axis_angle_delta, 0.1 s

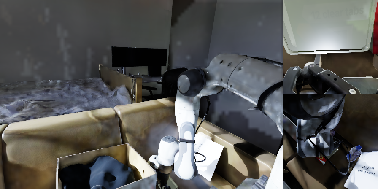R 427 47 -292, -1 11 -99, -97 24 4, 88. Camera -3 459 470, 80 -52 -29, -54 -84 2

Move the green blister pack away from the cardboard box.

position: -1.2 -3.9 0.6; rotation: -0.41 0.27 0.87 9.1
